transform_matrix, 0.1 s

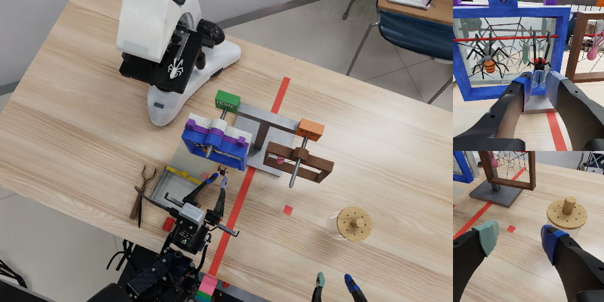R 178 -207 172, 88 40 -25, 41 -91 -1, 42. L 276 57 141, 99 -10 9, -10 -99 6, 14. Camera 160 -3 820, 25 10 -96, 38 -93 0
right matrix: 0.235 0.410 0.881 0.178 0.099 -0.912 0.398 -0.207 0.967 -0.006 -0.255 0.172; gripper: 0.042
left matrix: -0.086 -0.103 0.991 0.276 0.071 -0.993 -0.097 0.057 0.994 0.062 0.092 0.141; gripper: 0.014

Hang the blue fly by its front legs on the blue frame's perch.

right matrix: 0.236 0.411 0.881 0.178 0.099 -0.912 0.399 -0.207 0.967 -0.007 -0.255 0.172; gripper: 0.040
left matrix: -0.146 -0.100 0.984 0.288 0.081 -0.993 -0.089 0.056 0.986 0.067 0.153 0.141; gripper: 0.013
